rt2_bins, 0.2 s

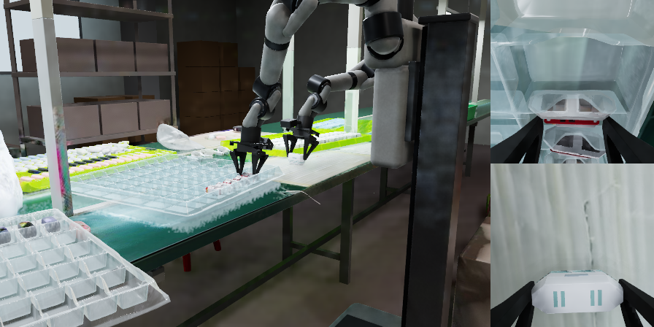R 303 34 31, 3 35 -94, 100 -7 1, 65. L 288 332 25, -1 17 -98, -99 -11 -1, 48. Camera -451 1287 304, 60 -77 -20, -79 -61 -1

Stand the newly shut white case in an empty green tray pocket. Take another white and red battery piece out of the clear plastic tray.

0 128 128 135 128 128 128 85 128 126 127 128 128 128 122
